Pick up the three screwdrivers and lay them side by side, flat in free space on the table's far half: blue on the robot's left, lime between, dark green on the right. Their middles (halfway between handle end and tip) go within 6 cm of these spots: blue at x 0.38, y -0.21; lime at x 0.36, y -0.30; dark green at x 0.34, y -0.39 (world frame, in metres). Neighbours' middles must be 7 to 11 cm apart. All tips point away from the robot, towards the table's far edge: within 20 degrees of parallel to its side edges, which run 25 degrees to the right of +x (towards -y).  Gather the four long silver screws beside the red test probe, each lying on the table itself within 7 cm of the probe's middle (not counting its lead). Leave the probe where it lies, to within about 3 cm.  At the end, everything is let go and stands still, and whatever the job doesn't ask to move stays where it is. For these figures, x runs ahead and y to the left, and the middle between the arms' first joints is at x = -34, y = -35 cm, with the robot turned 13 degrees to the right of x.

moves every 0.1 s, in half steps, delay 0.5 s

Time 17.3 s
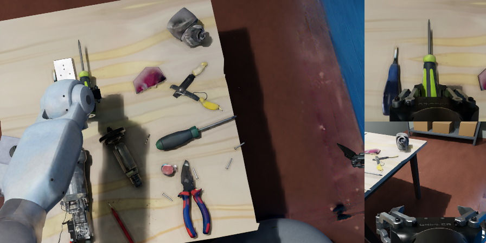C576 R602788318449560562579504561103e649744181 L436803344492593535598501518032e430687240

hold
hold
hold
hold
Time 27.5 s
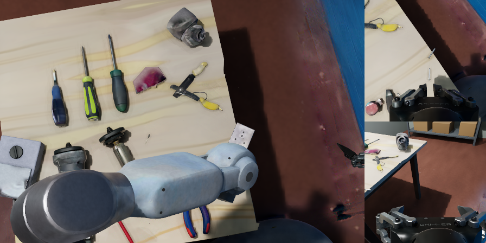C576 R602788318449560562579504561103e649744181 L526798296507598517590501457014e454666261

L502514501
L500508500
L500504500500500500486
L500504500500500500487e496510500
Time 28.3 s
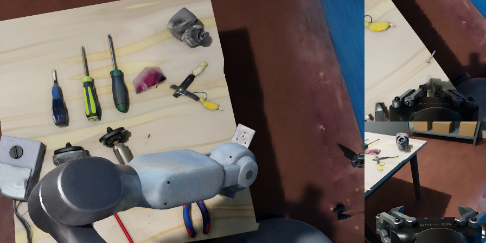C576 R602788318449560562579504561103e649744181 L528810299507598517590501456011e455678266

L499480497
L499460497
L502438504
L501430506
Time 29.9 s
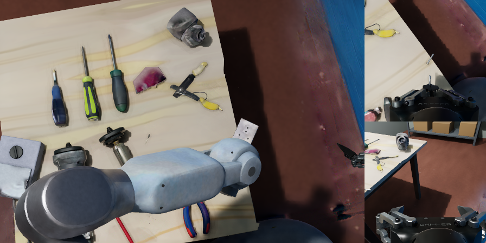C576 R602788318449560562579504561103e649744181 L527798298507598517590501457003e451671261

L380504434499446497499
L380504434499446497499
L375508438500446500499
L376512441500446500499e470558340
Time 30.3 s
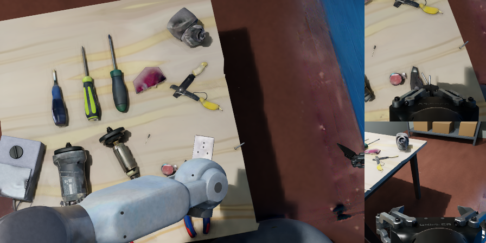C576 R602788318449560562579504561103e649744181 L504796289500598519599502489003e438670244

L414542456500462500499e483564398
L452572474501476498499
L483566486498490499499
L492550490
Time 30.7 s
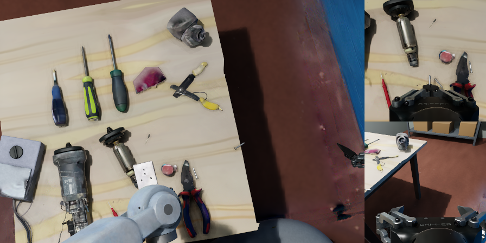C576 R602788318449560562579504561103e649744181 L479797276494598517596501528003e423677215

L498524499500500500514
L498508496500498500512e499510497
L498502499500498500509
hold
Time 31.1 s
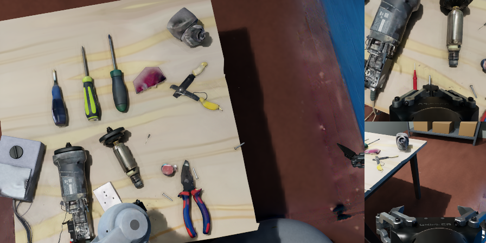C576 R602788318449560562579504561103e649744181 L463806269490598516586501550003e419686198

hold
hold
L507464507500506500500
L515428510500512500500
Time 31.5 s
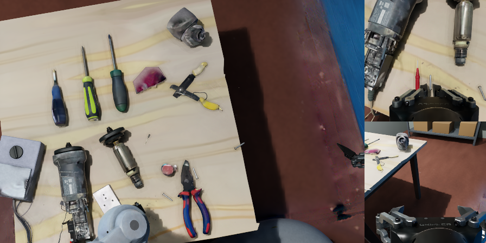C576 R602788318449560562579504561103e649744181 L463810268490598515586501551013e419687199

L552424538503534499500
L581442555503554499500
L596468562502562501500e510492592
L596486562502564501500e516502601
L601498558499564497500
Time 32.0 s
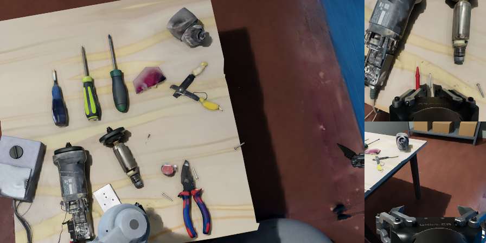C576 R602788318449560562579504561103e649744181 L464806268490598514587502549013e419687200

L598498559500564500500
L594498561502562501500
L595498559500562500500
L595498559500562500500e576440614
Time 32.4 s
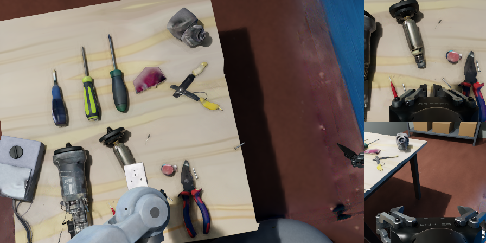C576 R602788318449560562579504561103e649744181 L479796278496598518599502513013e421682211

L596496562500562500500e608400620
L580498564501562506500
L577504564502562504500
L570510555501552503500e595466571
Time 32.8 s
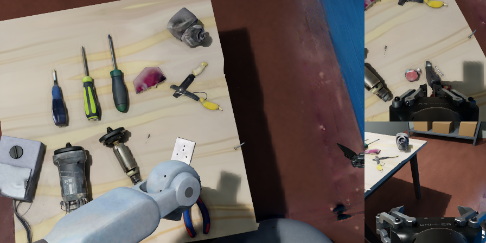C576 R602788318449560562579504561103e649744181 L500796290505598518594501466013e429680234

L558510547501542503500e587476557
L528506530502522501500
L503502514
L494502501
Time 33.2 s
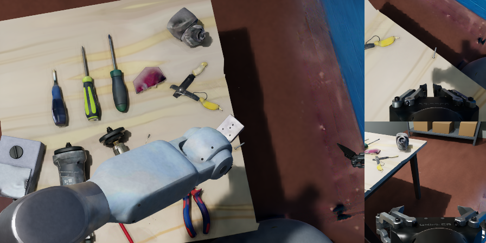C576 R602788318449560562579504561103e649744181 L521796302514598513568500426013e447668255

hold
hold
L506524506
L517550511499498502500
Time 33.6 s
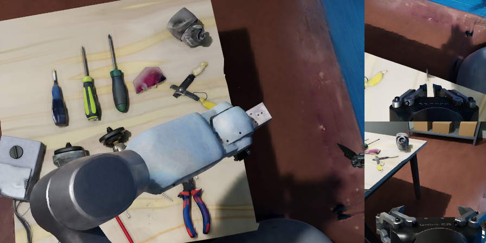C576 R602788318449560562579504561103e649744181 L531797309516598510548501412013e461664265

L516560508e539526535
L512554503e535520527
L500538504
L502528501
L503516502
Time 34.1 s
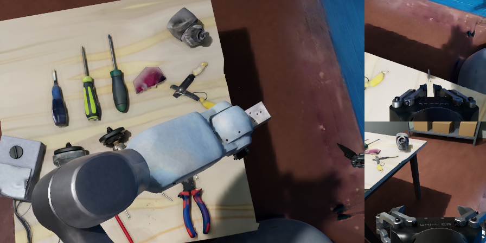C576 R602788318449560562579504561103e649744181 L532800310516598510548501412013e462666267

L502508501
L499504502500498500487e509492501
L500502500500498500487e509492501
L497500501502500501494
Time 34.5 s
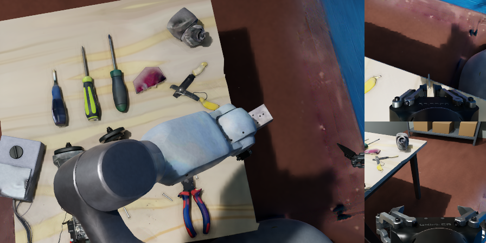C576 R602788318449560562579504561103e649744181 L534809311515598510548501413013e468670272

hold
hold
hold
L491496496
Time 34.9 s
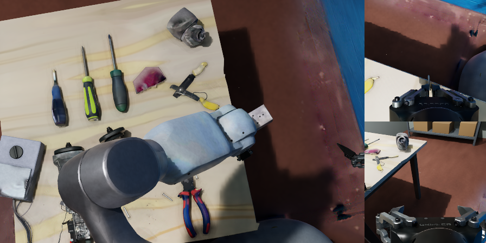C576 R602788318449560562579504561103e649744181 L534811311516598509549501413005e469671273

L482492491
L485474493
L496458495
L500444500
L501438498
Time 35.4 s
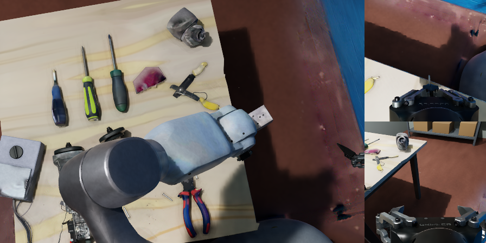C576 R602788318449560562579504561103e649744181 L534811311515598510549501413002e469670272

L500460500e505462484
L503486499e508480495
hold
hold
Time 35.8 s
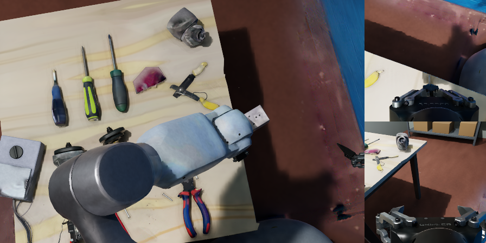C576 R602788318449560562579504561103e649744181 L531805310515598510549501413002e467666270

hold
hold
hold
hold
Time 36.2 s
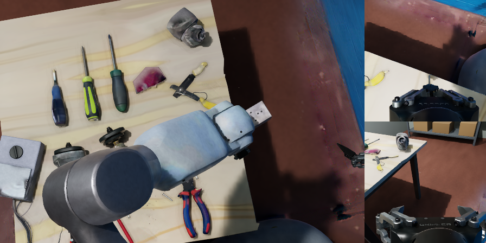C576 R602788318449560562579504561103e649744181 L531799310515598510549502413002e466660266

hold
L469492478500522500499
L439484454500542500499
L408488436499552502499
L400494426499562502499
L390498419499564502499
L390498419499564502499e437486431
L390500419497564501499e433496430
L398500422498564499499
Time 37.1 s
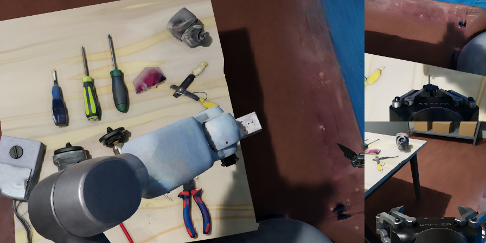C576 R602788318449560562579504561103e649744181 L524797304518598507529502404002e462656262

L395500423499564502499
L394498422499564502499e454496427
L395504423499564502499e446508422
L399510425500564500499
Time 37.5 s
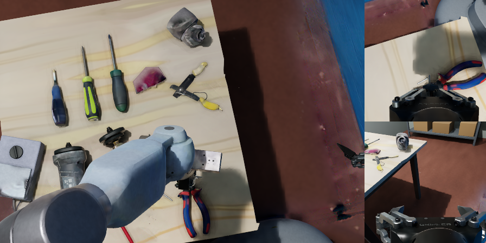C576 R602788318449560562579504561103e649744181 L502797288518598498479502402002e453650249

L427540443498546499499
L451568461498528499499
L478566479498514499499e472554510
L492550490e479546510
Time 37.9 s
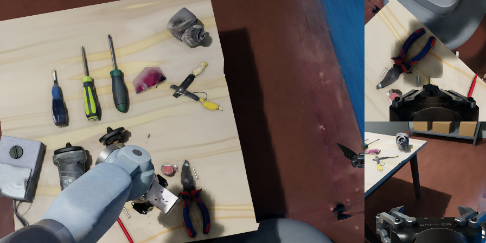C576 R602788318449560562579504561103e649744181 L481797272514598489434501425002e444649236

L500524504502498501514
L500506504502500501513
L501500503500500500510
hold
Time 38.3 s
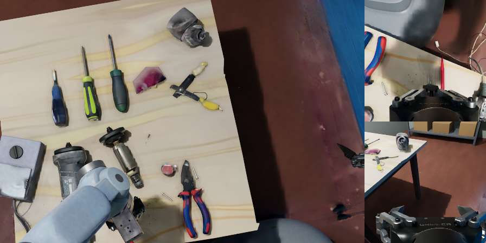C576 R602788318449560562579504561103e649744181 L468806262510598485414501449002e437654230

L500500504
hold
hold
hold
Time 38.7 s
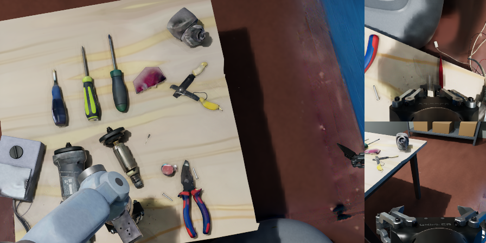C576 R602788318449560562579504561103e649744181 L467810261510598484414501449013e434659231

hold
L501470503
L502440504
L521428530503486499500
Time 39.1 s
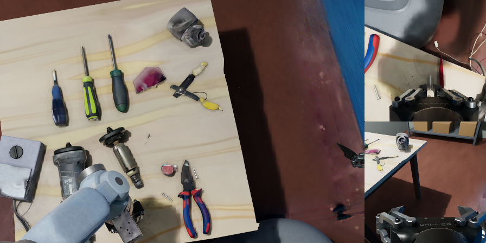C576 R602788318449560562579504561103e649744181 L467810262510598484414501449014e435658231

L538430548502474501500e518464490
L553458573503466502500
L565486587504460500500
L558506573502466501500
L546512561500472500500
L524508532500484500500e500522522
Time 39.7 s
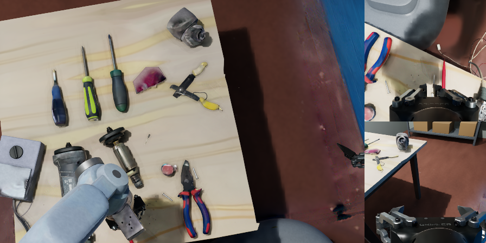C576 R602788318449560562579504561103e649744181 L470800264512598484418501442014e437653229

L504502512e492514502
hold
hold
hold
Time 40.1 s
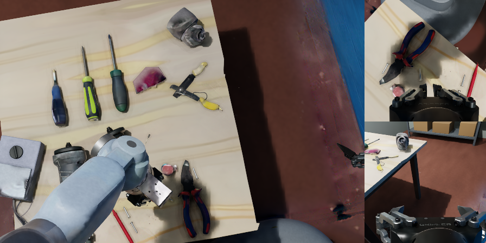C576 R602788318449560562579504561103e649744181 L482796280515598489437501423014e441652236

hold
L509526494
L518550488500498500500
L519556481
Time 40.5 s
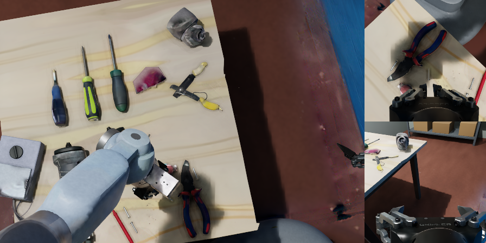C576 R602788318449560562579504561103e649744181 L484797282516598490440501420014e441655239

L514552485
L507540493
L503528495e492528509
L499514497e490518501
L503506499
L502502501500498500487
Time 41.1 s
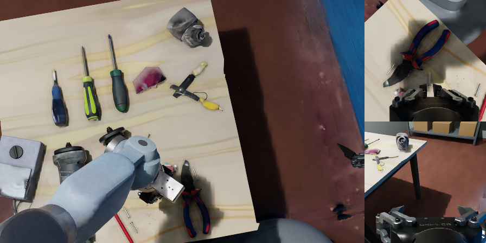C576 R602788318449560562579504561103e649744181 L487806281516598491441502419014e441659243

L502502501500498500487
L502500501500500500493
hold
hold
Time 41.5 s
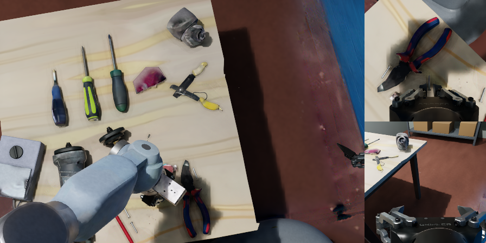C576 R602788318449560562579504561103e649744181 L487811280516598490441501419014e440664245

hold
L500478500
L500458500
L501440503
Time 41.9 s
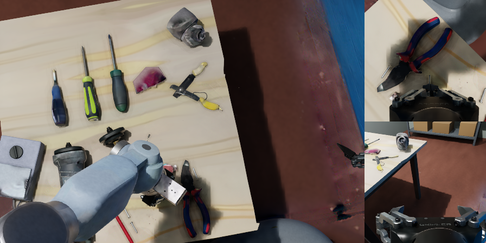C576 R602788318449560562579504561103e649744181 L488811280515598490441501419002e440663245

L501432503
L501456503e489484469
L502484504e491502485
hold
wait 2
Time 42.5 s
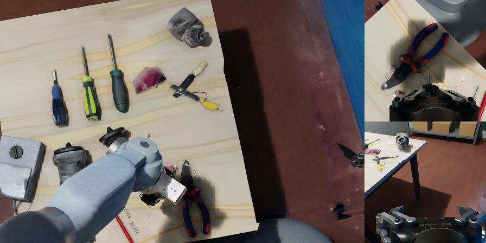C576 R602788318449560562579504561103e649744181 L487802279515598490441501419002e440659242

hold
hold
hold
hold
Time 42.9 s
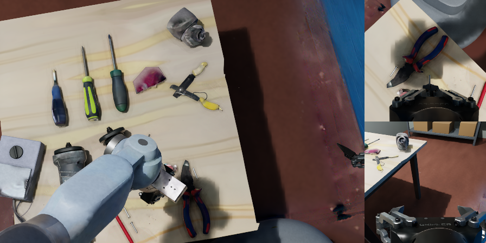C576 R602788318449560562579504561103e649744181 L488799280515598490441501419003e439657237

L466494490500518500499
L434486481500536500499
L403498477500544500499
L392514475500552500499
L425544480499532502499e466546476
L465568492500512500499e473562501
L494560494
L499540497
L501518503500498500514
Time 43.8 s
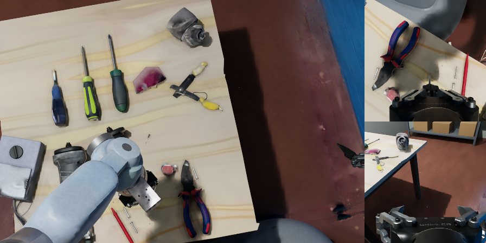C576 R602788318449560562579504561103e649744181 L474798276512598486420502440002e436658232

L500506500500498500513
L501500503500500500509
hold
hold
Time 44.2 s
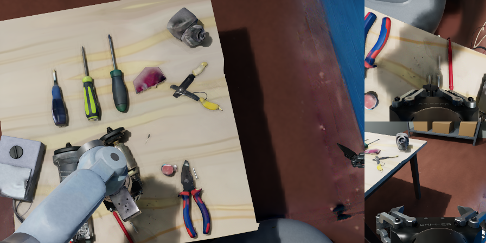C576 R602788318449560562579504561103e649744181 L466809274510598485414501449003e431666231

hold
hold
L503466502
L509434504
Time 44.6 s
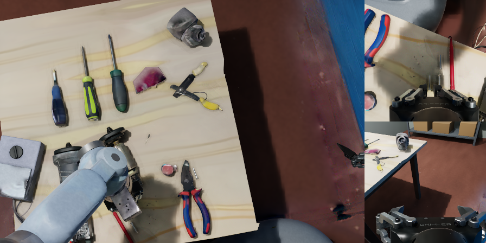C576 R602788318449560562579504561103e649744181 L466810274510598485414501449014e431667232

L541428529502506501500
L574438548502510501500
L598462561502514501500e535496563
L602484566502514501500e536516573
L611500565501512498500
L605502566501512498500
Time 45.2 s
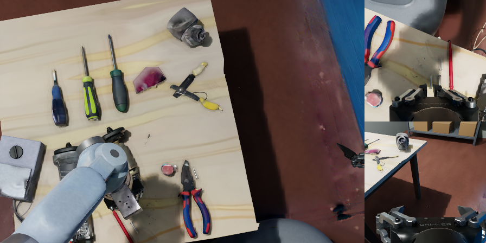C576 R602788318449560562579504561103e649744181 L469803275510598484414501449014e433663232

L589506558500512500500
L573512549502510501500e537536557
L539508528e511532526
L515504507
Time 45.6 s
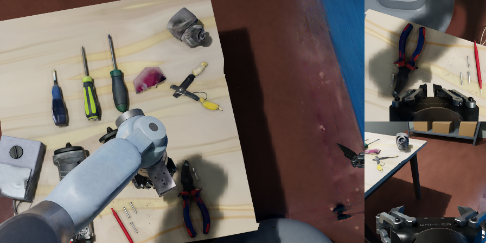C576 R602788318449560562579504561103e649744181 L488796286509598484410501456014e441662244

hold
hold
hold
hold
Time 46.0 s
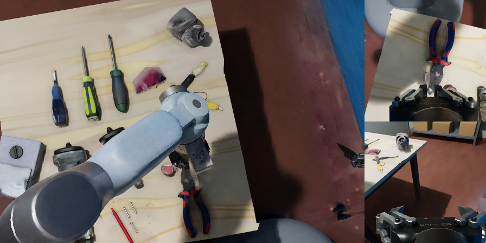C576 R602788318449560562579504561103e649744181 L505797296507598483407501463014e450665257

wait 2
L503524492
L508550484500502500500
L508558477
L505554482e491550511
L502538489e488544504
L504526493
L503514499
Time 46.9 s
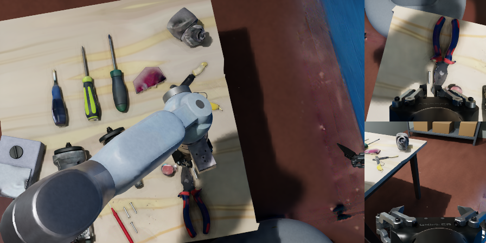C576 R602788318449560562579504561103e649744181 L506800297507599484407501464014e450669259

L502508501
L499502502500500500487
L499500502500500500487
L499502502500500500494
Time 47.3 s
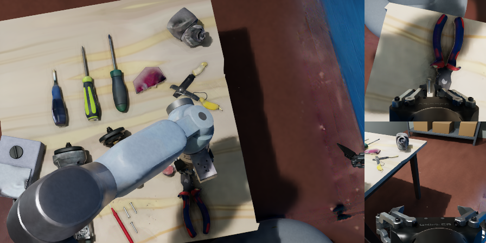C576 R602788318449560562579504561103e649744181 L507810293507598483406501465014e449676261

L500502500
L500500500
hold
L500480500
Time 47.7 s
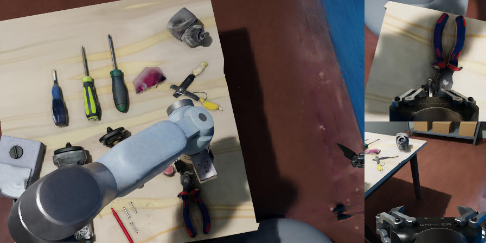C576 R602788318449560562579504561103e649744181 L507811293507598483407501464005e449678261

L500458500
L501438503e483474475
L502430504e481474471
L505456503
L502482504
hold
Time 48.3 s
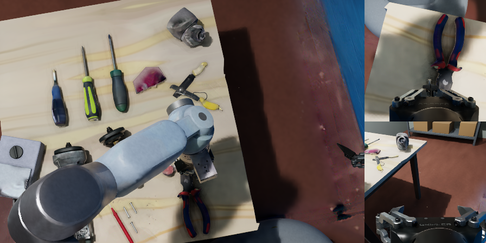C576 R602788318449560562579504561103e649744181 L507809293507598483407501464003e449676260

hold
hold
L469490470500496500499
L439482444500492500499
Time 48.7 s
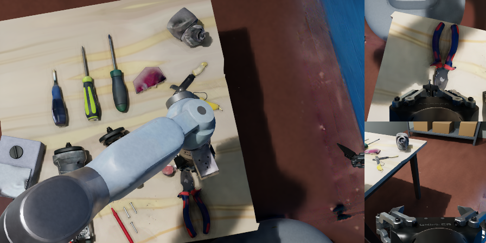C576 R602788318449560562579504561103e649744181 L507799294507598483407501464003e446672256

L408488417500486500499
L398496403500484500499e408518362
L395506397498484499499e412536345
L402510398499484497499
L427542424498488499499
L455570452498492499499
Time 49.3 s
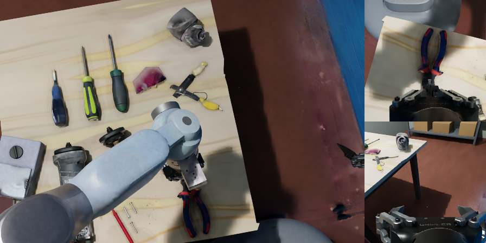C576 R602788318449560562579504561103e649744181 L498797286508598484408501461003e439671246

L482566472e489546488
L495550485e493540500
L503524499500500500514
L501508503500500500512
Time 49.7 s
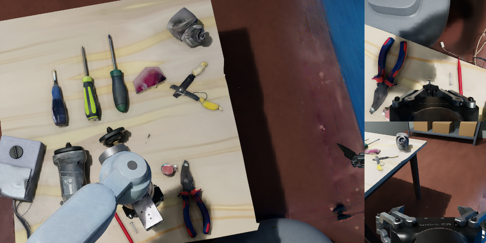C576 R602788318449560562579504561103e649744181 L477799268510598485413501451003e424676219

L500500504502500501509
hold
hold
hold
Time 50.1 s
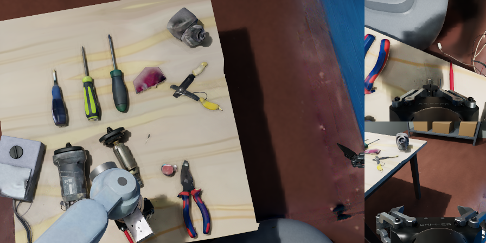C576 R602788318449560562579504561103e649744181 L473810262511598484414501449004e421683214

hold
L499462502
L499426502
L488400530
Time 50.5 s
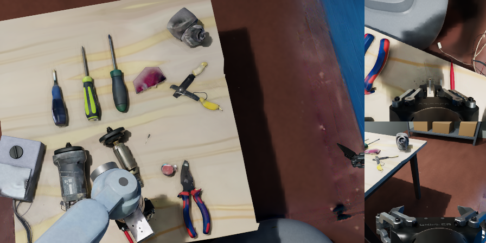C576 R602788318449560562579504561103e649744181 L473810263510598485414501449013e421683214

L475394550
L464414563504500500540e503480492
L463438562503500502540e504488505
L479470536500498500540
L492490516502498501540
L499500502500500500540
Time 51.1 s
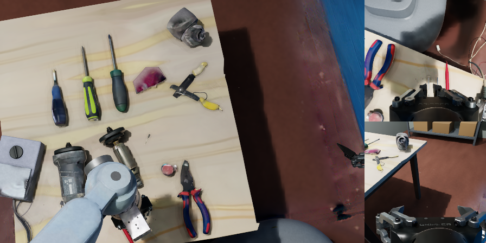C576 R602788318449560562579504561103e649744181 L472796264511598483414501449014e422678210

L501500498500500500536
L500500500500500500521
L500500500500500500509
hold
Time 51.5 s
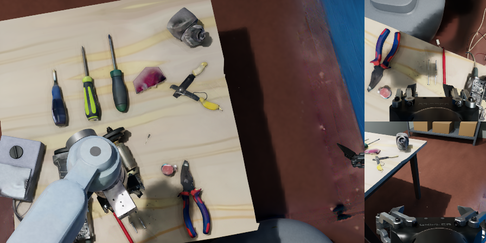C576 R602788318449560562579504561103e649744181 L467785274510598485414501449061e422675210

hold
hold
hold
hold
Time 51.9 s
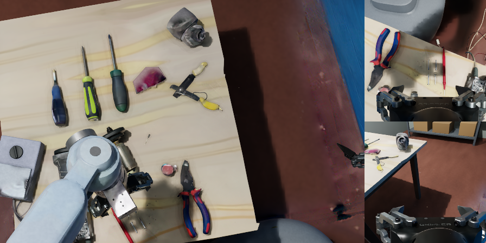C576 R602788318449560562579504561103e649744181 L467785274510598485414501449103e422675210

hold
hold
hold
hold
